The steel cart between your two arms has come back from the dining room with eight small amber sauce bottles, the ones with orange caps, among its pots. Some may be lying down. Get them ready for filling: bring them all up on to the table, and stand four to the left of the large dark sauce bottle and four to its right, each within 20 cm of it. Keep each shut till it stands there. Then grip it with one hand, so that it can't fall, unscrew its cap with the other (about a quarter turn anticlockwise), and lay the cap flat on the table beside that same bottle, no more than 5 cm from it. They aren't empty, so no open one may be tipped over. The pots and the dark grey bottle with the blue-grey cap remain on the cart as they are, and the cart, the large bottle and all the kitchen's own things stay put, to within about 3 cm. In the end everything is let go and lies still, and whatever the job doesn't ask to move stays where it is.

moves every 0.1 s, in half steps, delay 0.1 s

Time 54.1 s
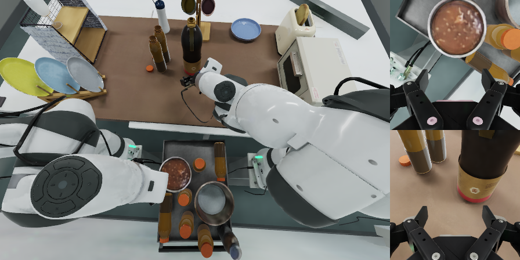C571 R494652377466562571590499544087e551554255 L466635242503600501547500412076e346562257

L618538333499582508500
L618540335499576506500
L605540345499556506500
L591538350499540506500
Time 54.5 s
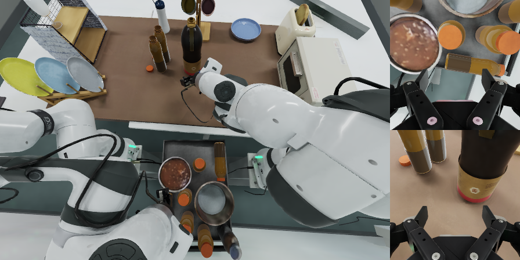C571 R494652377466562571590499544087e551554255 L480643218502600501510501400076e368548257

L568526380496522504500
L553514408496510502500
L537500444
L527494471
